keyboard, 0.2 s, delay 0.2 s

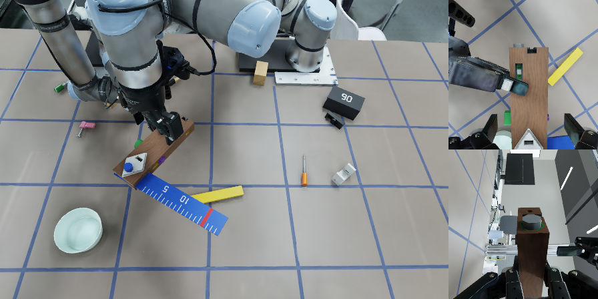R -123 579 382, 55 -1 -84, 1 -100 3, 31. L -130 521 347, -1 100 -2, 82 0 -57, 88. Camera 803, 4 86 51, 100 -5 0

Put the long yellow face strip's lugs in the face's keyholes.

R> x31 L> d15 r3 s4 q6
